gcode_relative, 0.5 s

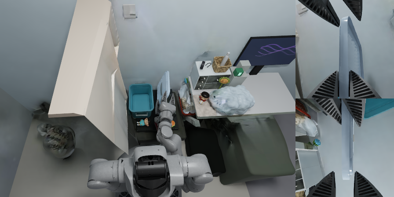R 509 -162 341, 95 -21 -24, 28 91 30, 42. L 521 -108 225, 96 6 28, 17 -91 -37, 22. Camera -128 21 1352, 52 -3 -86, -5 -100 1

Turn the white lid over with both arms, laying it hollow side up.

T1 G91 G1 X-26.8 Y-8.1 Z3.8 A2.5 B1.4 C0.1 S44.1
T2 G91 G1 X3.0 Y9.2 Z-6.3 A-5.4 B0.6 C-1.3 S0.0
